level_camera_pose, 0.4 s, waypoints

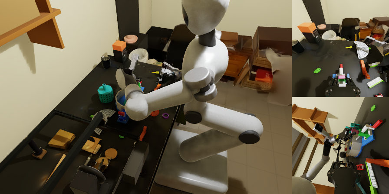R 86 849 1052, -87 -8 -48, -14 99 9, 32. L -68 882 1098, 21 67 71, 96 0 -29, 26. Camera 976, 0 69 72, 100 0 0
R522712513413492452486599509032 L483720524521567571596500471026

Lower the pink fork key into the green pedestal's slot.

R522712513413492451485598510032 L483722524521567571596500472000
